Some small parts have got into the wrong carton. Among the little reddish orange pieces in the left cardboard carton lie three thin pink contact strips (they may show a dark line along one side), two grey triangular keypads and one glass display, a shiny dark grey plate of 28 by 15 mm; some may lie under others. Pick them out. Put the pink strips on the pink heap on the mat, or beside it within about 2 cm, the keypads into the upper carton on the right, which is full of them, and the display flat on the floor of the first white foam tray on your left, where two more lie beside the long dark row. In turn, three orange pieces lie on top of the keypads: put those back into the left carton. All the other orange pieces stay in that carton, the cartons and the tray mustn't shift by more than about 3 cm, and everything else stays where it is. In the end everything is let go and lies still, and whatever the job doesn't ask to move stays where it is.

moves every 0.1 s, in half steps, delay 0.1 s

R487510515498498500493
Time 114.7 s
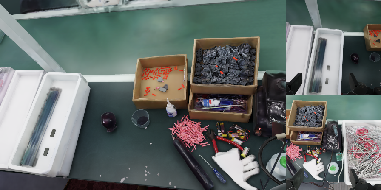C558 R549625293507590544599499485088e516572148 L368620320507587548599498489089e372571168

R473520529496496500493
R454532548494492499488
R442542564490490499494
R438544570490492501500
R437546574488492501494
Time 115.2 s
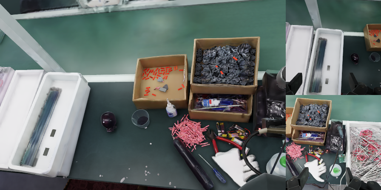C558 R542630299506591542600497491076e519567153 L368620320507587548599498489089e372571168

R439544576488492501493
R439540580488492501500
R450528569490494503500
R448528571490494503493
R445530574490494503494
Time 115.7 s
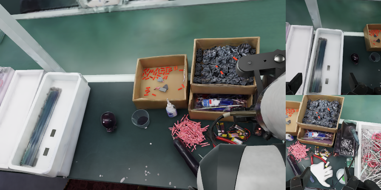C558 R532638309505593537600496497066e522556167 L368620320507587548599498489089e372571168

R439534578488492501500
R446530569490494501500
R444532572490494501493
R443534576490494503493
R437538580490492503495
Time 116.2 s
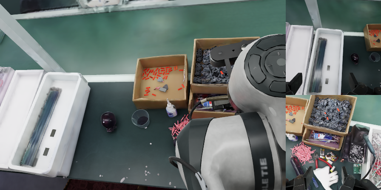C558 R523645319504595533600495504055e523548183 L368620320507587548599498489089e372571168

R446532569490494503500
R444534572490494503493
R441536576490494503493
R435538580490494503495
R442534572492496503500
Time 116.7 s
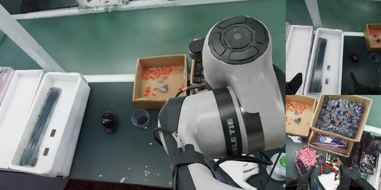C558 R514651329502596527599495510048e523545200 L368620320507587548599498489089e372571168

R441536574490496503493
R439538576490494501493
R435540580490492501493
R444534570492494501500
R444536572490494501494
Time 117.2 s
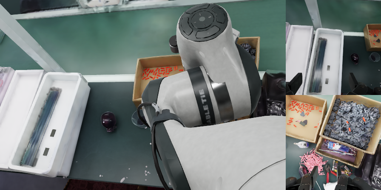C558 R504658339501597523599496516041e521545217 L368620320507587548599498489089e372571168

R445536574490494501494
R439538578490494499495
R448534567490494499500
R446536567490494499500
R446538569488492497500
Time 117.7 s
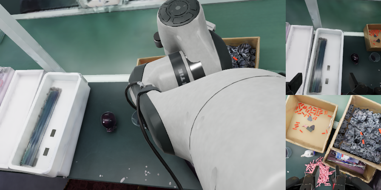C558 R494665350499598519598497521035e518548233 L368620320507587548599498489089e372571168

R443540574488492497500
R452532567490492497500
R452536569489492495500
R452540571489490495500
R447542575487490495500
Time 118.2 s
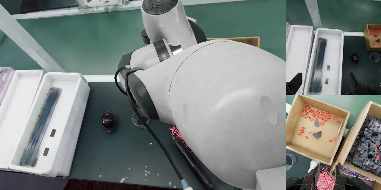C558 R485672359498599513597498526035e515555247 L368620320507587548599498489089e372571168

R454536567489492495500
R454542569489490495500
R454548569489490495500
R449554573489488495500
R458546564492490497500
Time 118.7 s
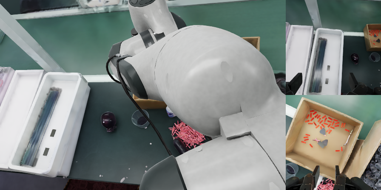C558 R476680369498600508595499531035e512564260 L368620320507587548599498489089e372571168

R460554562492488497500
R467556557492488497500
R471554553492488497500
R476544544494490497500
R481540536494490497500
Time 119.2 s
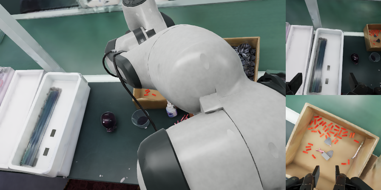C558 R469691376498600503594501535035e508575270 L368620320507587548599498489089e372571168

R489534529494490497500
R492528525496492496500
R494524521496492496500
R496520518496492496500
R495514515498494496500
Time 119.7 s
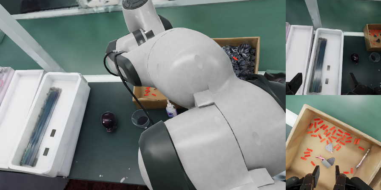C558 R467697378498600501593501538035e507581275 L368620320507587548599498489089e372571168

R497512514498494496500
R499514512498496496500
R499514510498496496500
R501510510500496496500
R501506510500496496500
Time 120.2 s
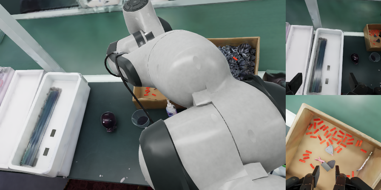C558 R467700379498600500592502538035e506584276 L368620320507587548599498489089e372571168

R501500510
R501498512
R501498512
R501498512
R501500508
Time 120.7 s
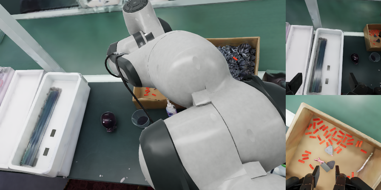C558 R467700380499600500592501539035e506584277 L368620320507587548599498489089e372571168

R500500504
hold
hold
hold
hold
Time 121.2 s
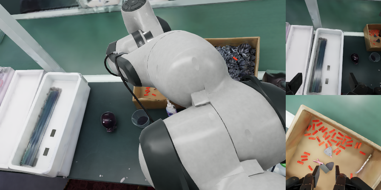C558 R467700380500600500592500540035e506586277 L368620320507587548599498489089e372571168

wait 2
R495512507
R489524513500496500500
R486536519
R484542522
R486540521500496500500
R490530521
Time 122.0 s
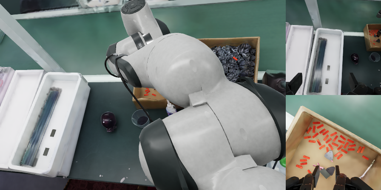C558 R465705382500600500591500542035e505590279 L368620320507587548599498489089e372571168

R492524519
R493518515
R495518513
R495518511
R497518508
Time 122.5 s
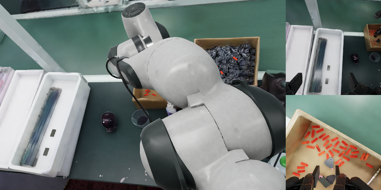C558 R464709384500600500591500542035e504595281 L368620320507587548599498489089e372571168

R499516506
R499510506
R499506506
R499502506
R499500506
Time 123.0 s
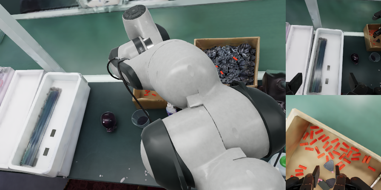C558 R464711384500600499591500542035e503597282 L368620320507587548599498489089e372571168

R498500504
R500500504
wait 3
R503504508
R503508514
R503510512
R503512508
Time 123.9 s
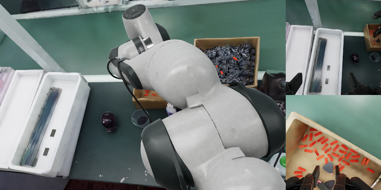C558 R464712386500600500591500542035e503598282 L368620320507587548599498489089e372571168

R500510504
R500508500
R500504500
R500502498
R500500498
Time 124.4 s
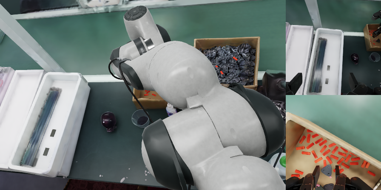C558 R464714386500600500591500543035e503599283 L368620320507587548599498489089e372571168

R498498498
R500498498
hold
R500498498500498500464
R500498498500498500464
R500498498500498500468
R502498498500500500478
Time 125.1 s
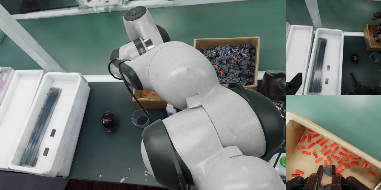C558 R464714386500600500590500543019e503599283 L368620320507587548599498489089e372571168

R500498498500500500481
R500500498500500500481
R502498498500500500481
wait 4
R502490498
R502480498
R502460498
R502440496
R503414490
